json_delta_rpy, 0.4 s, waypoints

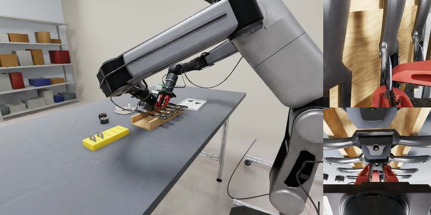R 387 -54 66, 7 60 -79, -99 13 1, 23. L 391 -25 67, -7 -79 -62, -6 -61 79, 1. Camera -85 760 353, 48 -82 -30, -86 -51 0

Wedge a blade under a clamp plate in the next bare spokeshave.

{"right": {"position": {"x": -0.4, "y": -0.4, "z": -1.5}, "rotation": {"roll": -0.5, "pitch": -0.2, "yaw": 0.4}, "grip": 0.39}, "left": {"position": {"x": 0.2, "y": -0.1, "z": 0.1}, "rotation": {"roll": 0.0, "pitch": -0.1, "yaw": 0.0}, "grip": 0.00}}
